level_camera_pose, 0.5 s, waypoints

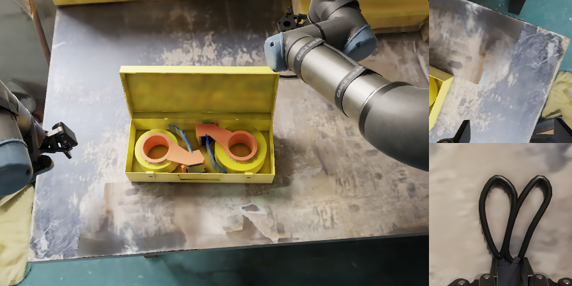R 240 945 660, 0 100 0, 22 0 98, 29. L -347 758 309, 0 100 0, -91 0 -41, 88. Camera 957, -1 91 42, 100 1 0
R560736415500600500522500598029 L413689327500600500409500459088

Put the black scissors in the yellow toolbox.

R560735415500600500522500598000 L411689326500600500409500459088
